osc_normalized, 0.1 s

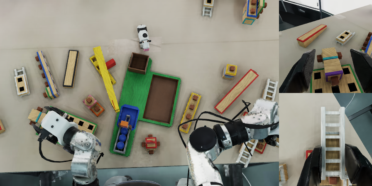R 216 -389 40, -28 -45 -85, -87 50 2, 31. L 280 273 101, 52 82 -24, 84 -54 -1, 53. Camera 78 5 928, 31 -1 -95, -2 -100 0

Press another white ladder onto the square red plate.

[-0.012, 0.002, 0.000, 0.000, 0.000, 0.000, 1.00, 0.000, 0.000, 0.000, 0.000, 0.000, 0.000, -0.31]
